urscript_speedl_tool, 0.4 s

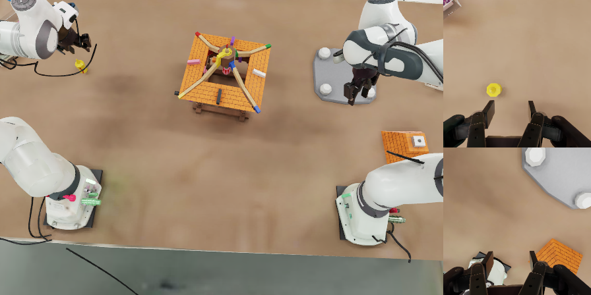R 492 999 559, 14 93 -33, 84 7 54, 58. L -523 1046 788, 4 96 26, 99 -7 13, 54. Camera 1205, 2 94 35, 100 -2 0

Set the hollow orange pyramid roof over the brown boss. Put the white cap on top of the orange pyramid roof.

speedl(in_tool([-0.169, 0.169, 0.104, 0.20, -0.13, 0.53]), a=5) # right
rq_move(84) # right
speedl(in_tool([-0.023, -0.101, 0.088, 0.13, -0.01, 0.00]), a=5) # left
rq_move(98) # left
